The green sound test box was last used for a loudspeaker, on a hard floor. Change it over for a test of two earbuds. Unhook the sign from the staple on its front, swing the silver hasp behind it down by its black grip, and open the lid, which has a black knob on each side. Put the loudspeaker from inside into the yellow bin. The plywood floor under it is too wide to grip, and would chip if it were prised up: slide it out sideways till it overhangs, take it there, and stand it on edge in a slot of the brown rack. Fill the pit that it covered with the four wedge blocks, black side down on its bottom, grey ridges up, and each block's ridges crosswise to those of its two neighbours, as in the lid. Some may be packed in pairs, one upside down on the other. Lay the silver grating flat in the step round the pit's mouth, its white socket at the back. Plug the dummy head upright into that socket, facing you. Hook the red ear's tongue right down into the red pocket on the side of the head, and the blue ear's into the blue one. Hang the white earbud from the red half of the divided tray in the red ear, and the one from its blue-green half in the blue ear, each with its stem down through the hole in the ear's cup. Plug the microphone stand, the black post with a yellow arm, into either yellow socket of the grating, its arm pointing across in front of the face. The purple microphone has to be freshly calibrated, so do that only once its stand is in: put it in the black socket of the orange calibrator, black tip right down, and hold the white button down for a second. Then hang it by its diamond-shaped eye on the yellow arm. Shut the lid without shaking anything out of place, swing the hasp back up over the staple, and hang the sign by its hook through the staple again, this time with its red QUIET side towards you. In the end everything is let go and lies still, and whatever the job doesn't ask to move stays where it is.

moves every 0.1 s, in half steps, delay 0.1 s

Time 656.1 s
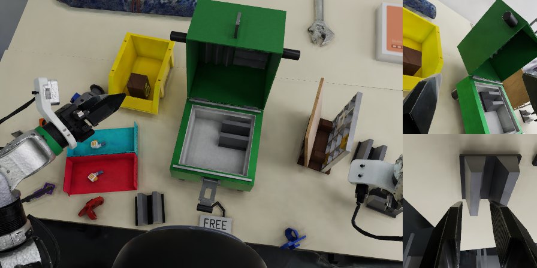C566 R596658285527596490539499592022e575593248 L460619324566518573560430463075e429629253

R502518500
R500518500
R500518498
R500518500
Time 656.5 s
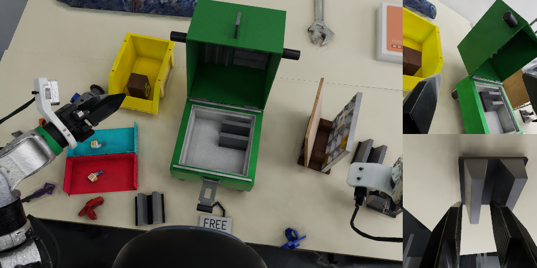C566 R597661284526596490539499592022e575594249 L460619324566518573560430463075e429629253

R500512500
R498506500
hold
hold
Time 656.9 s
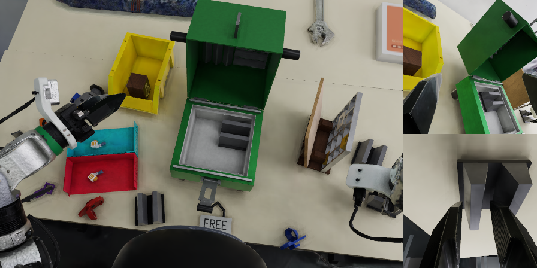C566 R598663284526596490539499592022e574595249 L460619324566518573560430463075e429629253

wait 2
R498502500500500502487
R498500500500500502487
R500500500500500502494
R500500500498500500495
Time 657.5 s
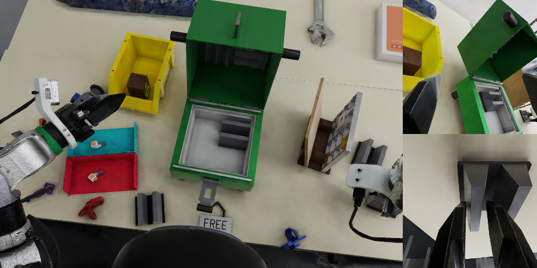C566 R597663284526596490539499592015e574595249 L460619324566518573560430463075e429629253

R500500500500500500495
hold
hold
hold
